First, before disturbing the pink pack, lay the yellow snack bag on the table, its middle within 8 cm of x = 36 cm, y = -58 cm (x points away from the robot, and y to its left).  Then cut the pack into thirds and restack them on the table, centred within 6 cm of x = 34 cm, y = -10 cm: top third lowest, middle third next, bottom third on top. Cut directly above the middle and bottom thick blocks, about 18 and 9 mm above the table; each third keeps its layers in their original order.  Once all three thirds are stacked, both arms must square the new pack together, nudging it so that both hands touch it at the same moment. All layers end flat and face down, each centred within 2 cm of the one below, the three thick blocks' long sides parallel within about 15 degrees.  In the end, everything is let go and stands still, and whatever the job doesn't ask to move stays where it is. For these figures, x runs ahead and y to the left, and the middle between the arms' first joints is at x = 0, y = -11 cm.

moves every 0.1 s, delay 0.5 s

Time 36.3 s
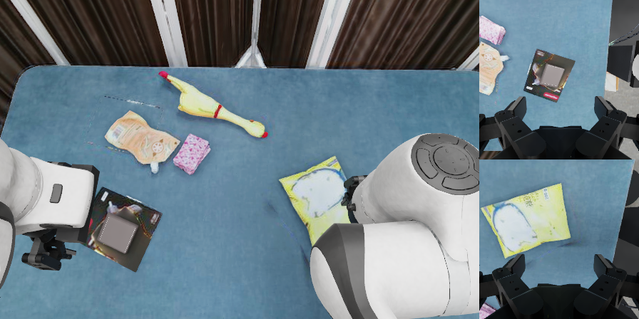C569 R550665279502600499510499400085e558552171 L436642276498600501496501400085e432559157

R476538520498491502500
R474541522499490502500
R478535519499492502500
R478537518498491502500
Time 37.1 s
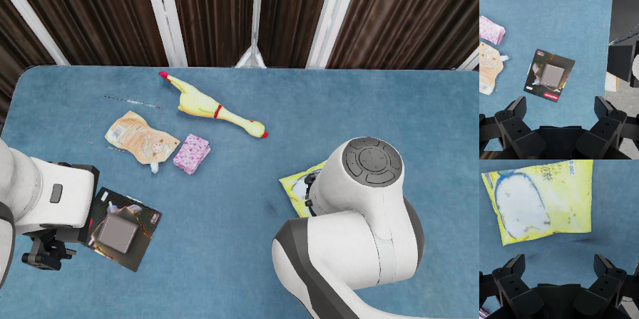C569 R539683288501600501525500403085e556550194 L436642276498600501496501400085e432559157

R489523512499494500500
R491519511500494499500
R493517509500495499500
R493515508500495499500
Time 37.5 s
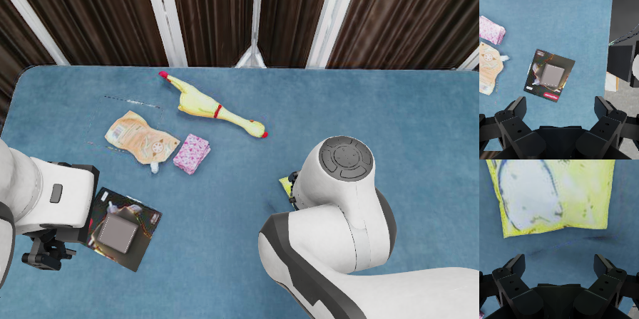C569 R534691292500600500531500405085e554552205 L436642276498600501496501400085e432559157

R493515507500496500500
R493514507500496500500
R493515507500496500500
R495513506500496499500
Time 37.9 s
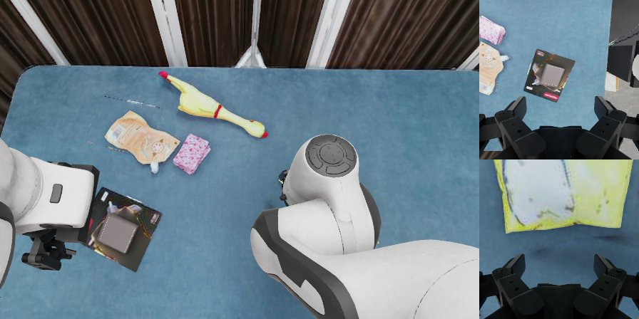C569 R531696294500600500534500406085e553554212 L436642276498600501496501400085e432559157

R496511505499496499500
R497509504499497499500
R498508504
R498507503
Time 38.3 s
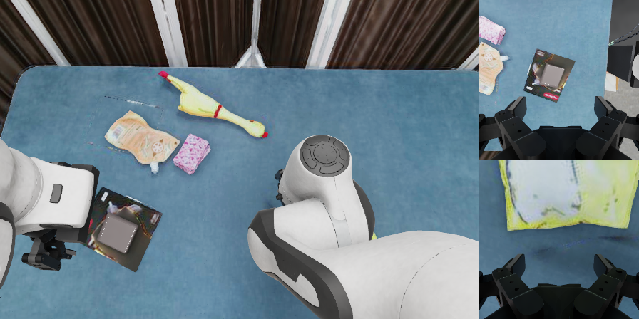C569 R530698295499600500536501407085e552555215 L436642276498600501496501400085e432559157

R499507502
R499507502
R499505502
R500503502
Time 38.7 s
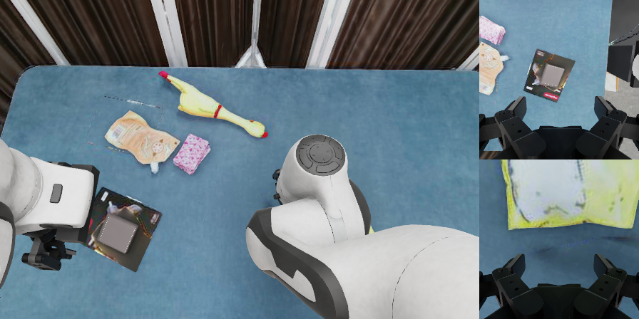C569 R529699296500600500537500407085e552555217 L436642276498600501496501400085e432559157

hold
hold
R501498500
R502498500
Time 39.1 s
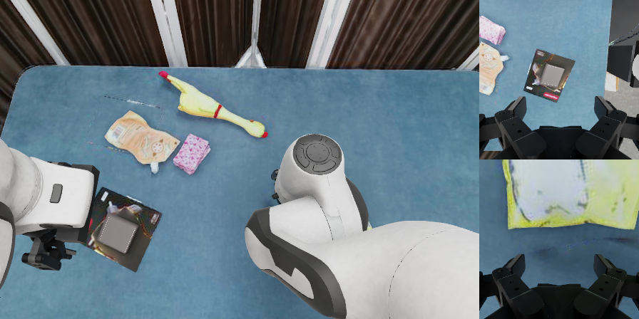C569 R528701296500600499539499408085e552556218 L436642276498600501496501400085e432559157

R501498499
R501498499
R501498499
R501498499
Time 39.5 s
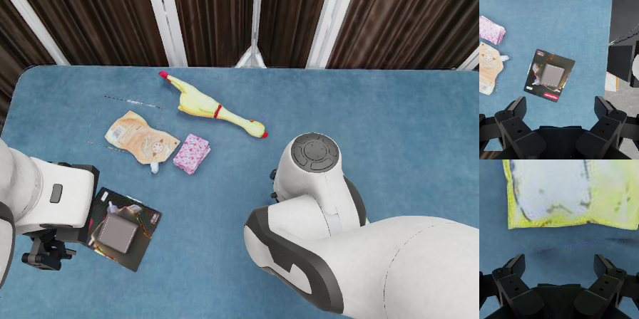C569 R528701297500600499539499408085e552556219 L436642276498600501496501400085e432559157

R501498499
R500498499
R500499498
R500498498
R500499499
R501499499
R501499499
R501499499
R501499499
R499510500
R498522501
R497531502
R495538502
R494540503
R494536504
R494531506
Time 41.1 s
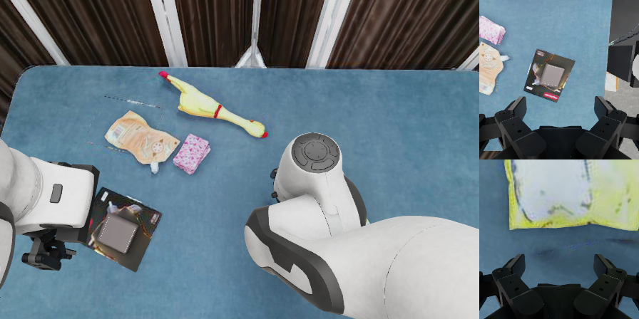C569 R528701297500600500539500408085e551557220 L436642276498600501496501400085e432559157

R494525508
R494521509
R494520509
R494518508
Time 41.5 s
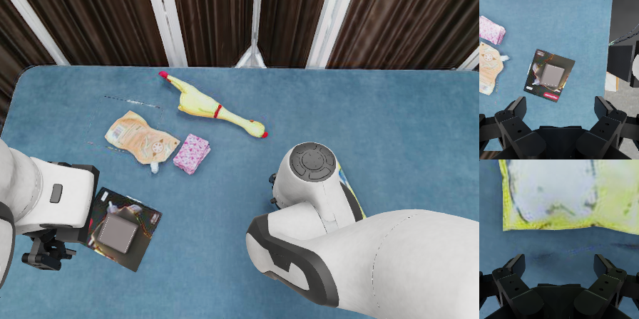C569 R528709296500600501541500409085e551559225 L436642276498600501496501400085e432559157

R495519507
R495520506
R496518506
R496516506
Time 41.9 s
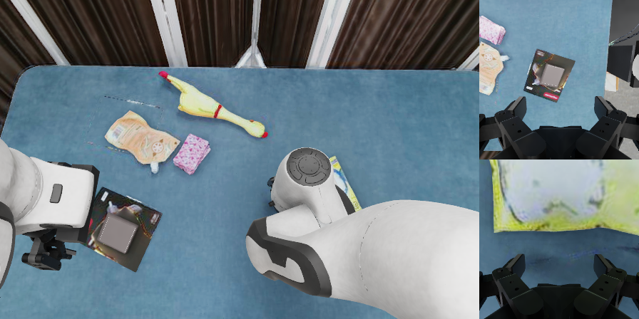C569 R528713296500600500541500409085e550561229 L436642276498600501496501400085e432559157

R496513506
R495511507
R495510506
R496510506
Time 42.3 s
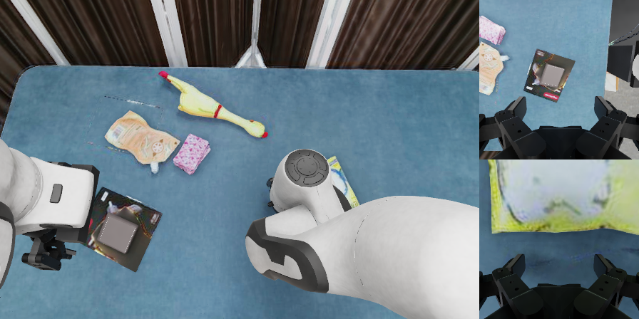C569 R528716297500600500541500409085e549563231 L436642276498600501496501400085e432559157

R497508504
R499506502
R500502501
hold
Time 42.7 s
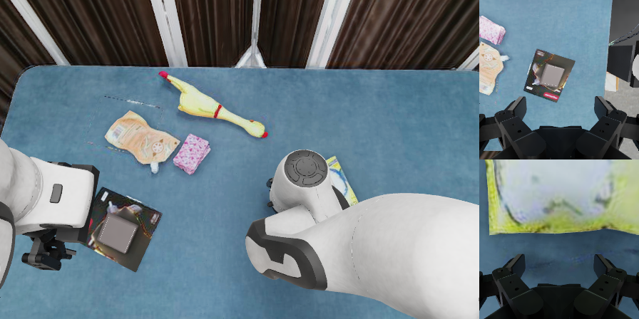C569 R527717297500600500540500408085e549564233 L436642276498600501496501400085e432559157

R501496499
R500496499
R501496499
R501496498
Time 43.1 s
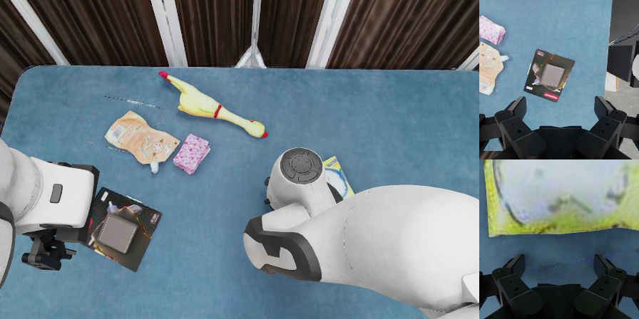C569 R526720298500600499539499408085e548565235 L436642276498600501496501400085e432559157

R501496498
R501496498
R501496498
R501496498
R501497497
R501499497
R501500496
R501500496
R501500498
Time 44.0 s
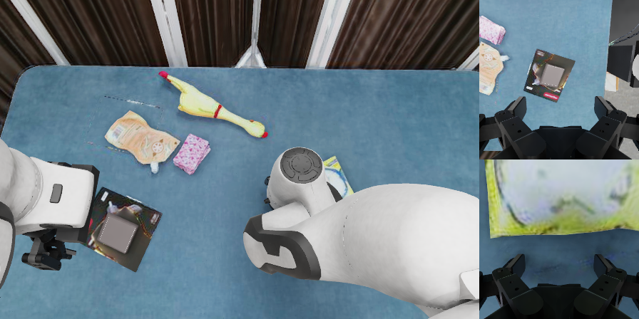C569 R526719299500600500539500408085e548566236 L436642276498600501496501400085e432559157

hold
hold
hold
R505500502
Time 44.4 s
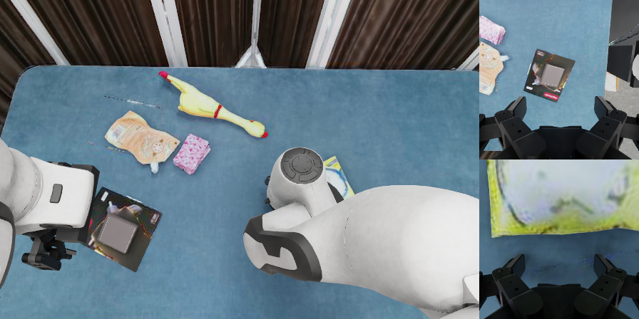C569 R527719298500600500539500408085e548565235 L436642276498600501496501400085e432559157

R511500505
R516500507
R520500509
R524500510500501501500
R527500511500502501500
R534500513500507501500
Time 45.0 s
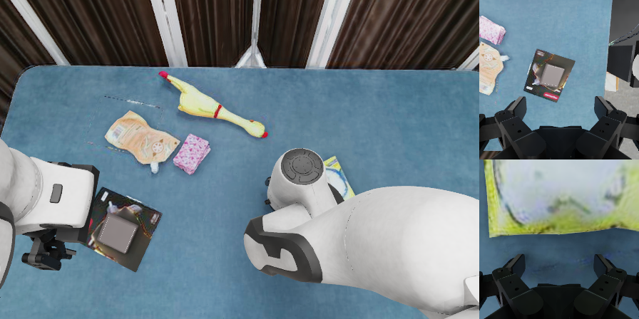C569 R527719298500600500538500408085e549565235 L436642276498600501496501400085e432559157

R541500515500510501500
R546500515500513501500
R548500515500515501500
R547501513500516501500
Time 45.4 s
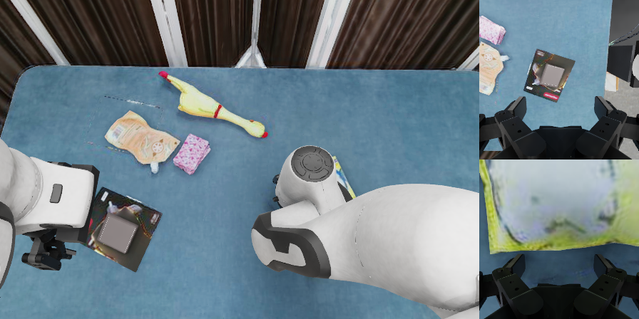C569 R533719300501600500536500407085e551565235 L436642276498600501496501400085e432559157

R546501512500516502500
R545501509500517502500
R545501507499517502500
R546502505499517502500
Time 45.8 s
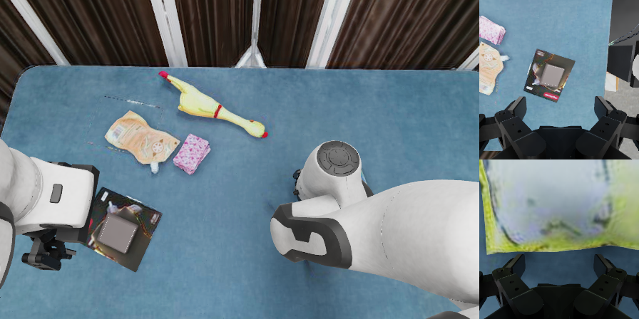C569 R546718303501600500524500403085e555565236 L436642276498600501496501400085e432559157

R546502503499517502500
R546502501499517502500
R546502499499518502500
R545502496499518502500
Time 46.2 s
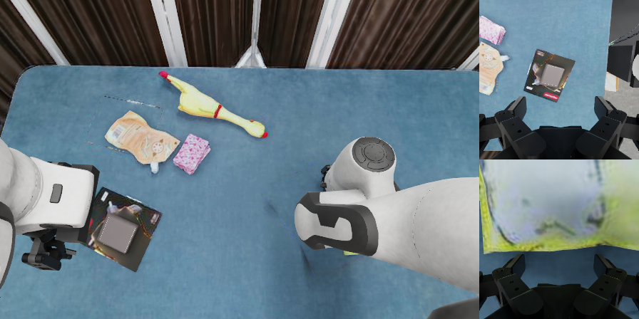C569 R561718304501600501508500400085e560565236 L436642276498600501496501400085e432559157

R544502495499518502500
R541502493499517502500
R538502492499516502500
R532500492500514502500
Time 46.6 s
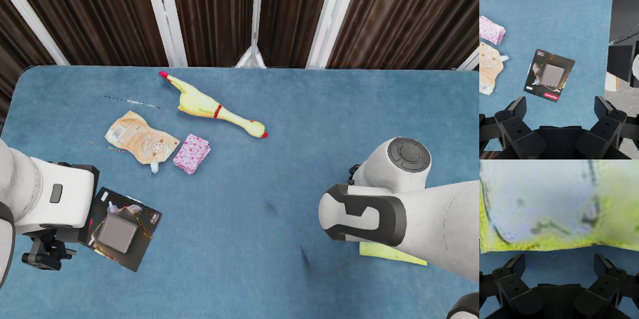C569 R575718303501600501492501400085e564565235 L436642276498600501496501400085e432559157

R528497493500512502500
R509481499500502502500
R491465505499493502500
R479456509499487502500
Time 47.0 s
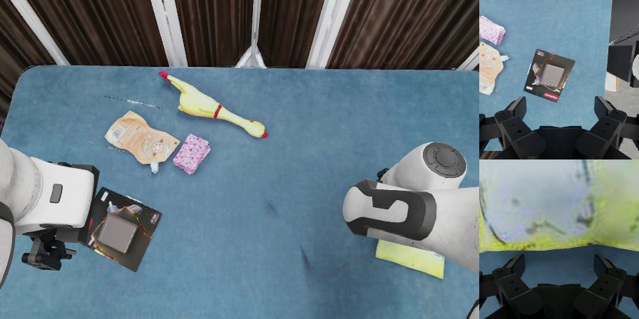C569 R589718300502600500477501403085e568565235 L436642276498600501496501400085e432559157

R474452510500483502500
R480465507500487501500
R488481502500491501500
R495496498499495501500
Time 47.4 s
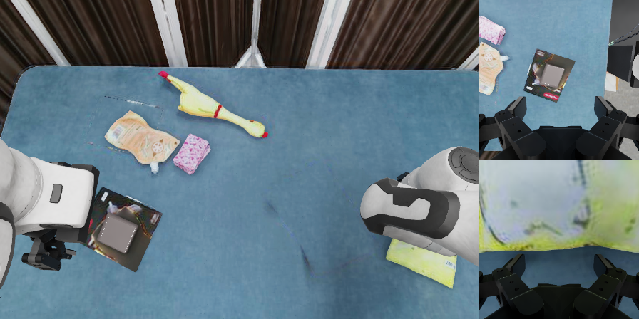C569 R595715299501600500471500404085e569563232 L436642276498600501496501400085e432559157

R499504496499496501500
R500506497499497501500
R500505499499497501500
R501504501
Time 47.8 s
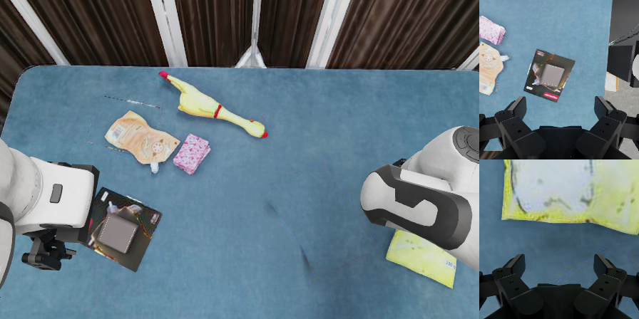C569 R589702302501600501482501402085e567559224 L436642276498600501496501400085e432559157

R501503502
R501503502
R500503502
R499503503
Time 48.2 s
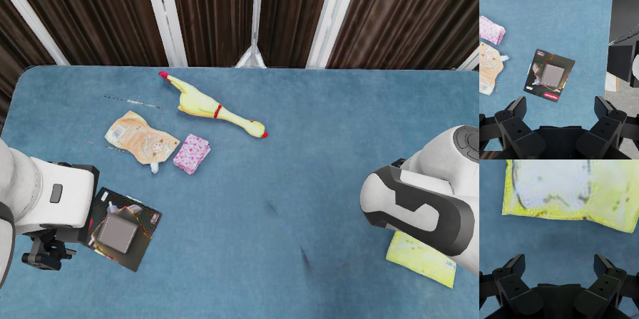C569 R588702301500600500484500401085e566558222 L436642276498600501496501400085e432559157

R499502503
R499501504
R500500504
R500500503
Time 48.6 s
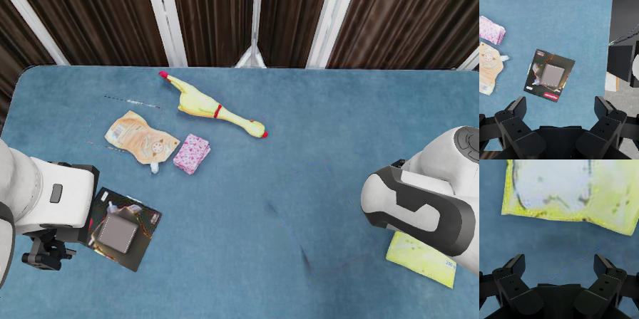C569 R589703301500600500485500401085e566558223 L436642276498600501496501400085e432559157

hold
hold
hold
hold
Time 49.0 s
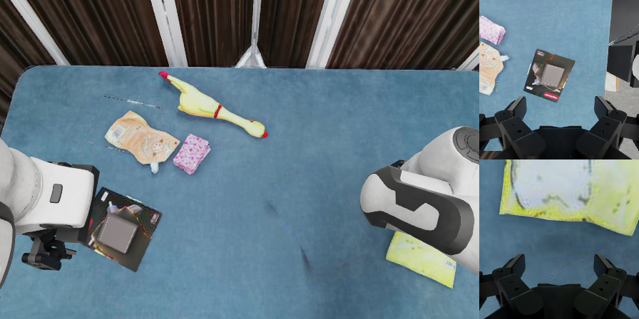C569 R588703301500600500485500401085e567558223 L436642276498600501496501400085e432559157

hold
R488498503500496500500 L500510505500500496500
R477497507500493500500 L499520510500500492500
R464495510500489500500 L499528514499499489491
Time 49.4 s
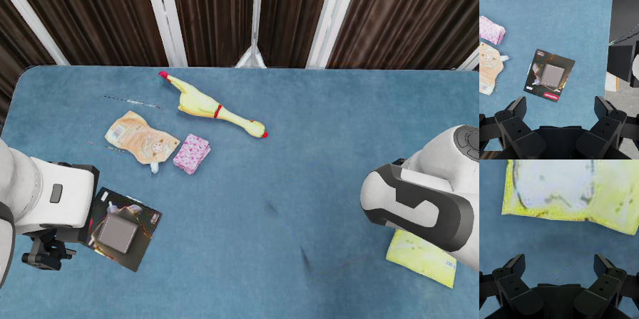C569 R588703302500600500485500401085e567558224 L436642276498600501496501400085e432559157

R456493513500487499500 L499535516498500487491
R455493513500486499500 L500536516498500487492
R455492513500485498500 L502536517498500487495
R457492512500485498500 L503534517498500487495
R458492512500484498500 L504534517498500488500
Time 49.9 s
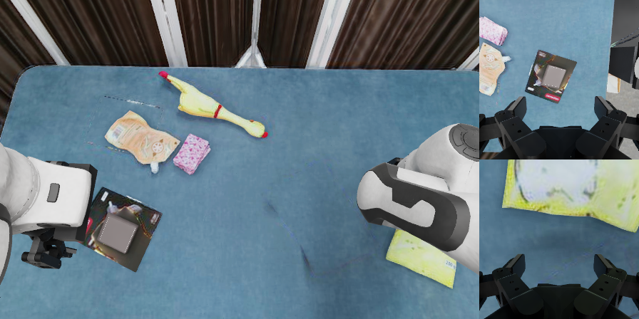C569 R584703303499600500490500401085e566558224 L436644278503600503496503400084e432558159

R473494508500488497500 L504525513498501491500
R473495509500488497500 L503526514498501491495
R471496510500487497500 L504526515499501490495
R465496512500485497500 L503528517499500489500
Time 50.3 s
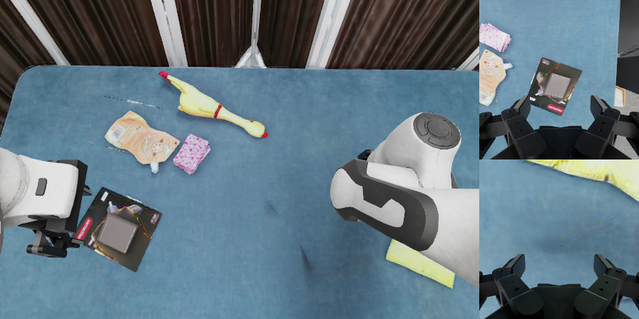C569 R569701307498600500504500400085e562558224 L435653281515599502498502400071e430555165

R473497510501489497500 L502523514499500492500
R470499511501488497500 L501525515498500492495
R469499512500487497500 L501525517498500491495
R463499513500485497500 L501528520499500489500
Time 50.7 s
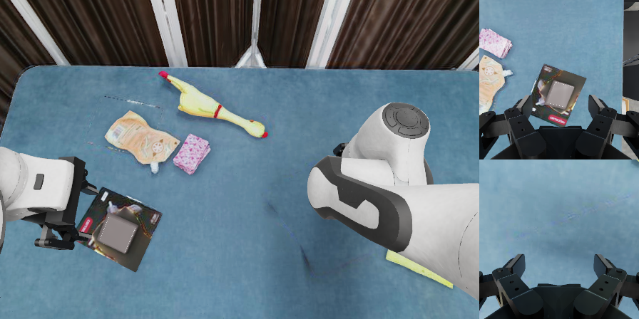C569 R558700310497600500516500401085e560558225 L435659284524597501498502400066e428553173

R473500511500489497500 L499523517499500492500
R471501512501488497500 L498526518499500493495
R469501513501487497500 L499527519499501492495
R464501515501485497500 L500529520499501491500
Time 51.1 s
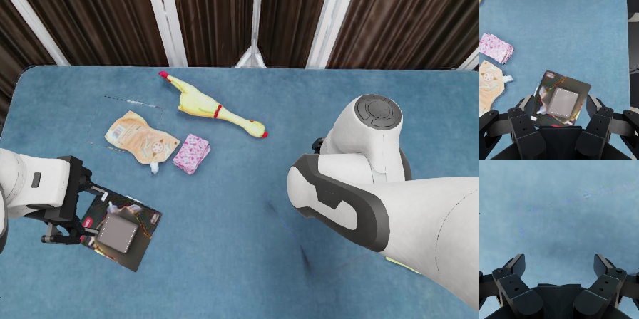C569 R547698313497600500527501404085e557559226 L435665287533594501499501400061e426551181

R473501512500488497500 L499525517498501494500
R470502513500488497500 L497527518498500494495
R469502514501487496500 L498528519498500492495
R463502516501485496500 L499530520499500490500
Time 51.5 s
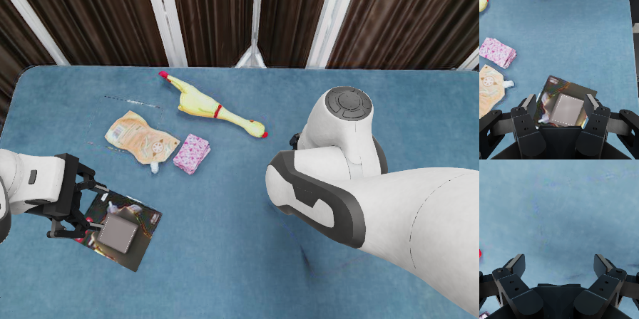C569 R536698316497600500538501407085e555560228 L435671290542591501499502400056e426551190

R472502513501488496500 L498525515498501493500
R470503513501488497500 L498525514498501493500
R469504515501487497500 L500523514498501493500
R464504517501485497500 L500523515498501491500
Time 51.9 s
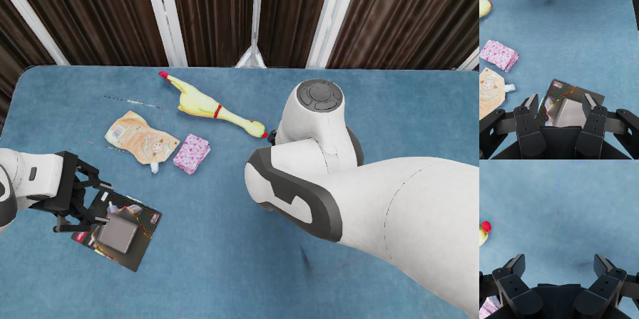C569 R526698319497600499549501413085e553562232 L435677293549587501500502400052e427551200

R473503514501489497500 L499519512498501493500
R470505515502488497500 L498515509498501496500
R468505516502487496500 L498510507499501498500
R463506517502485496500 L500505505
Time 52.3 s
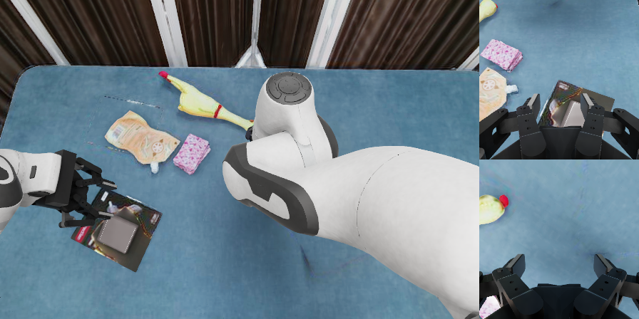C569 R515698322497600499559501419085e550565235 L434683297555583502501501400052e428552211

R471504514502488496500 L501502504
R469505516502488497500 L501502503
R468506517502487497500 L500503503
R463507519502485497500 L499504502
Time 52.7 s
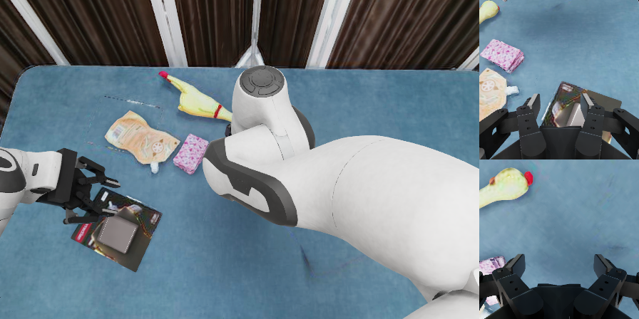C569 R504699325497600498568501426085e547569239 L434687299558581500500500400052e429554218

R472505516502489496500 L499504501
R470506516502489496500 L500503501
R472506516503489496500
R473505516503489497500
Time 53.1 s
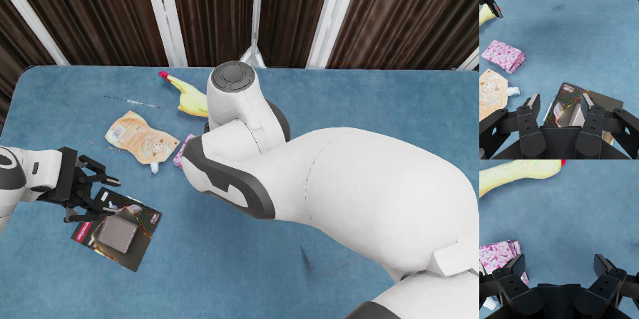C569 R493701328497600498576501435085e543573243 L434687299560580501500501400052e429554219

R475504515503490497500 L501498500
R481503513503492497500 L501498499
R485502512503493496500 L501498499
R488501511503494496500 L501498499
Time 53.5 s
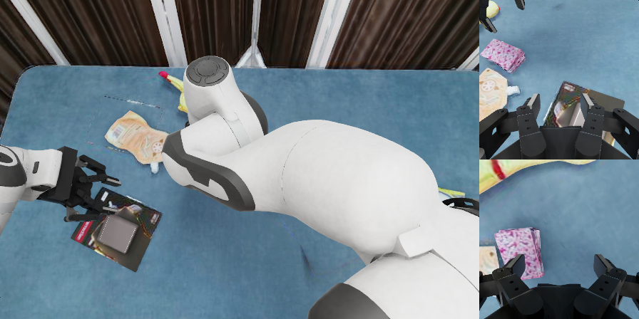C569 R483702331497600497583501444085e540578247 L434688300560580500500500400052e430555221

R490501510503494496500 L501498499
R491500510503494496500 L501498499
R491500509503495496500 L501498499
R492500509503495496500 L501498499
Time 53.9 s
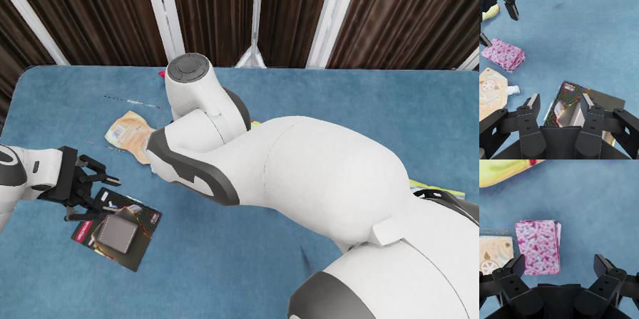C569 R476704333497600497587502450085e537582250 L434688300560580500500500400052e430555221

R491501509503495497500 L501498499
R494500508503496497500
R497500507503497496500
R500499506503498496500
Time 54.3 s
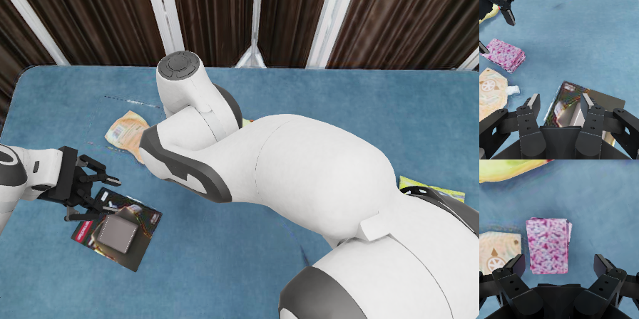C569 R473704335497600497589501454085e535584251 L434688300560580500500500400052e430555221

R501499505504498496500
R501498505504498496500
R501498505504498496500
R500499504503499497500
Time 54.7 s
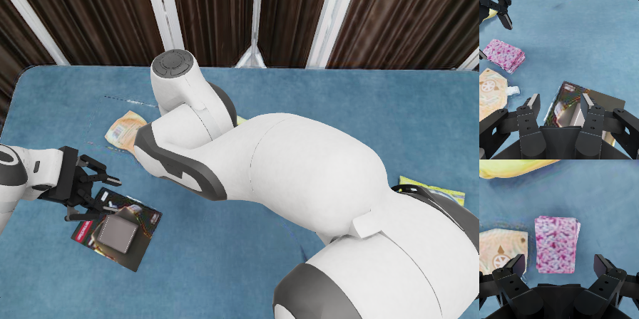C569 R471704335497600497590502456085e534586252 L434688300560580500499500400052e430555221

R500499503502501498500
R501500502
R502501502 L500501498
R502501501 L500501498
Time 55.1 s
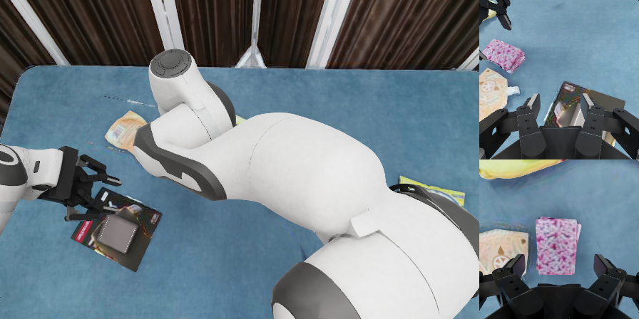C569 R471704336498600498591501458085e534586252 L434688300560580500499500400052e430555221

hold
hold
hold
hold
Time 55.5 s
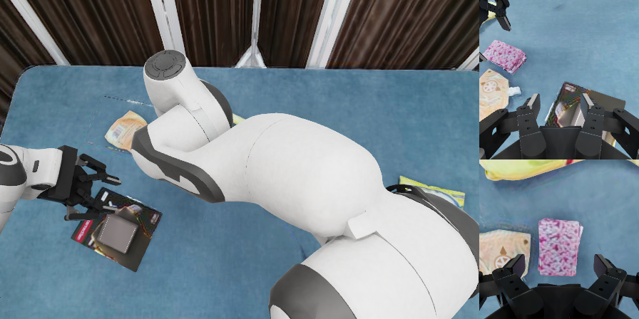C569 R470704337500600500591500458085e534586252 L434688300560580500500500400052e430555220

R499506501500500500494
R499511502500500500494
R498514503500500500495
R498513503
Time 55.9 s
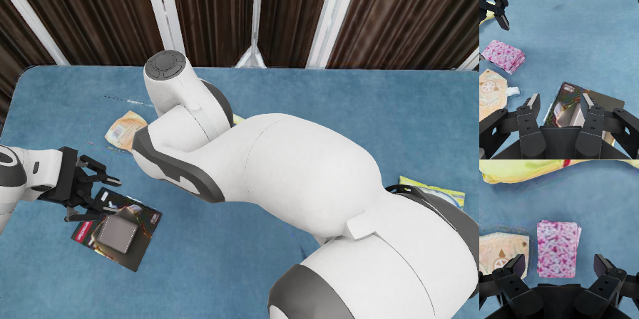C569 R471704337500600500590500457085e533587252 L434688300560580500500500400052e430555220

R497512503
R497510504
R497509504
R497509504
R497509504
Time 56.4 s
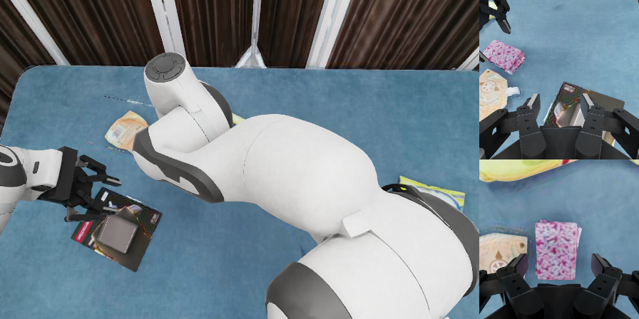C569 R471707336501600499590499457079e533588253 L434688300560580500500500400052e430555220

R498507504
R498504504
R498502503
R498500503
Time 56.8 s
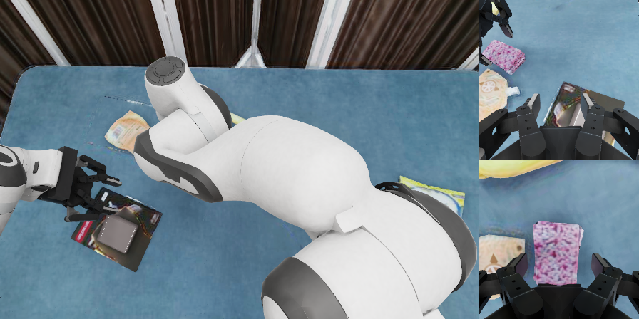C569 R471710337501600498590498457079e532590254 L434688300560580500500500400052e430555220

R498500502
hold
hold
hold
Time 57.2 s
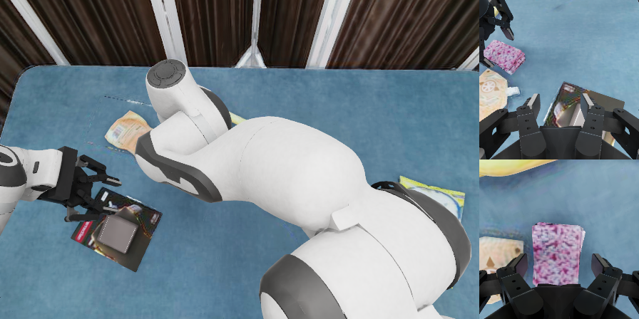C569 R471712337501600499590498457079e532591254 L434688300560580500500500400052e430555220

hold
hold
hold
hold
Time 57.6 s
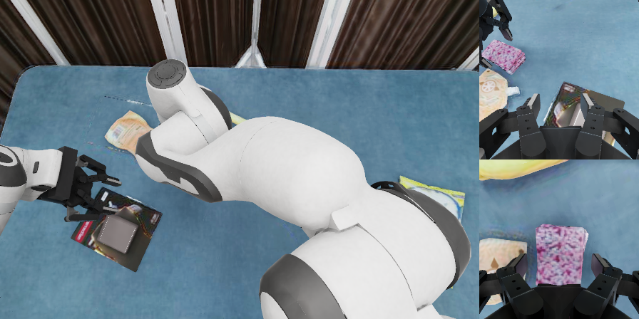C569 R470712338500600500590500457079e532591254 L434688300560580500500500400052e430555220

R501500499500500500460
R501500499500500500460
R501500499500500500460
R501500499500500500460
R501500499500500500460
R501499499500500500460
R501499499500500500460
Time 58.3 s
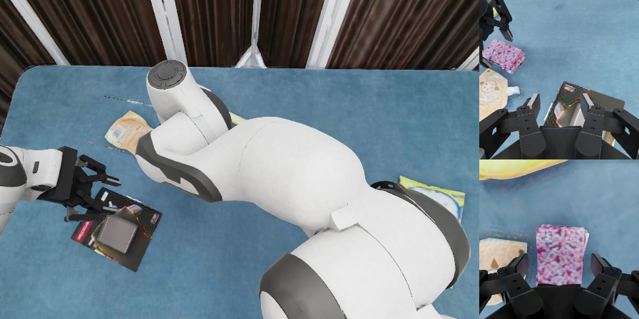C569 R470712338500600500590500457062e532591254 L434688300560580500500500400052e430555220

hold
hold
hold
hold
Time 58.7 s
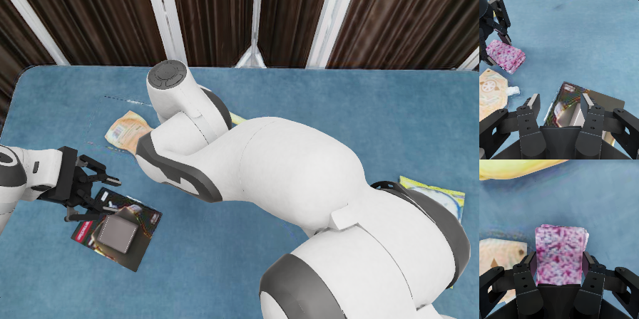C569 R470712338500600500590500457054e532591254 L434688300560580500500500400052e430555220

R501496499
R501493499
R501493499500501500490
R501492499500503500490
R501493499500509500490
R501493499500514500490
R500494499500515500490
R500495498500514500490
R498497497499509501490
R498498497499506501490
R498498497499503501521
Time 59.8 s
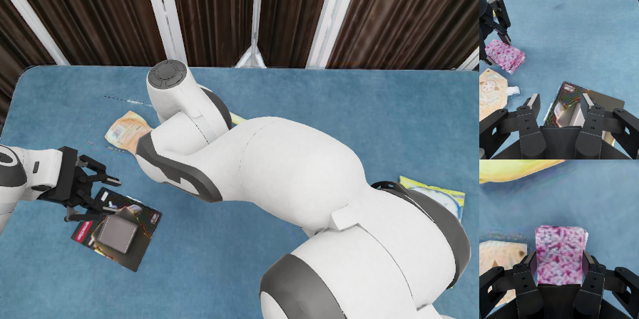C569 R470712338500600500587500451054e532591254 L434688300560580500500500400052e430555220

R498498497499502501521
R498498497499502501521
R498498497499502502514
R498497497
